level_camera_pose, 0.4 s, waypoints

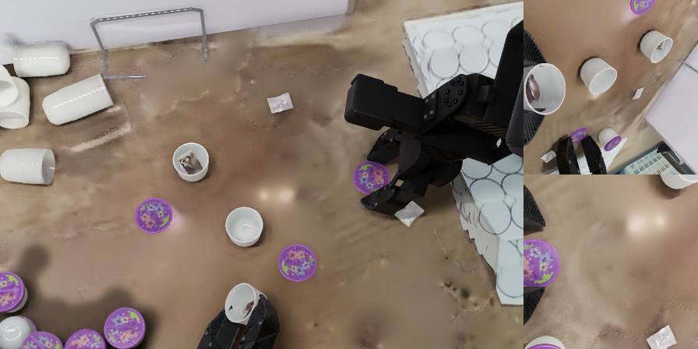R 147 817 339, -33 94 7, 19 0 98, 57. L -14 783 157, 31 43 85, 77 -63 3, 41. Camera 828, 0 92 39, 100 0 0
R537704335467594507519500598057 L496696289531543585577437503041

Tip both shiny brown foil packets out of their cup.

R537703335467594506519500598058 L497695289532542585524410536038
